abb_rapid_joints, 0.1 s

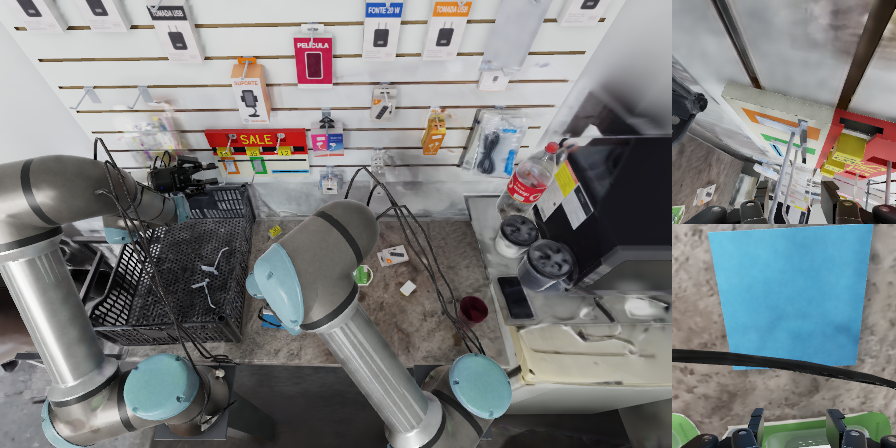R joints 136 -40 116 -181 -109 -309, 374 144 50, 41 -5 -91, 14 99 1, 52. L joints 106 -49 109 -177 -167 -221, 602 340 338, 36 -91 -20, 30 -9 95, 45. Camera -128 -32 1162, 55 0 -83, 0 -100 0
T_ROB_R: MoveAbsJ [135.7,-40.4,116.4,-181.2,-108.9,-308.9], vmax, fine, tool0;
T_ROB_R: g_MoveTo 51.8;
T_ROB_L: MoveAbsJ [105.7,-48.6,109.2,-176.6,-167.0,-220.5], vmax, fine, tool0;
T_ROB_L: g_MoveTo 44.8;

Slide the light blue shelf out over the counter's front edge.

T_ROB_R: MoveAbsJ [136.6,-38.3,116.3,-184.0,-109.5,-310.9], vmax, fine, tool0;
T_ROB_L: g_MoveTo 44.2;
